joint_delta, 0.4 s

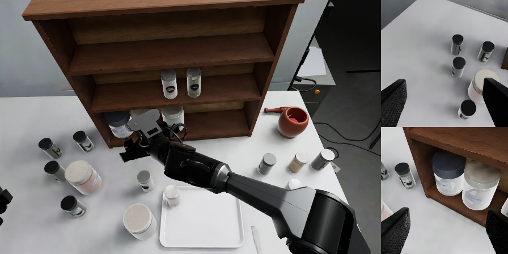R joints 61 109 -89 -41 23 53, 371 123 251, 68 51 -52, 55 -83 -9, 73. L joints 39 42 -64 0 65 1, 173 406 358, 72 38 -58, 48 -88 1, 73. Camera 9 -3 778, 58 -2 -81, -6 -100 -2

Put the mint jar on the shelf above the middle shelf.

R537520466713432297501 L514502500486495515501
